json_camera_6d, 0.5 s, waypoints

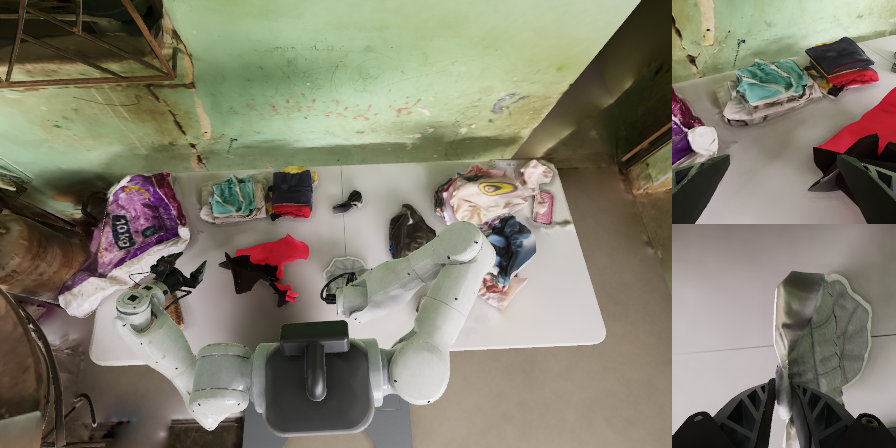R 56 230 1226, -1 11 99, -3 -99 11, 9. L -453 114 1174, 28 -46 84, 94 33 -13, 80. Camera 1321, -1 -37 -93
{"right": {"position": [0.056, 0.230, 1.226], "rotation": [-1.000, 0.027, -0.011, -0.028, -0.994, 0.105], "gripper": 0.009}, "left": {"position": [-0.453, 0.114, 1.174], "rotation": [0.214, -0.823, -0.526, 0.936, 0.328, -0.131], "gripper": 0.080}}

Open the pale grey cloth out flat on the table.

{"right": {"position": [0.056, 0.272, 1.244], "rotation": [-0.999, 0.039, -0.012, -0.040, -0.992, 0.119], "gripper": 0.000}, "left": {"position": [-0.453, 0.114, 1.174], "rotation": [0.214, -0.823, -0.526, 0.936, 0.328, -0.131], "gripper": 0.080}}
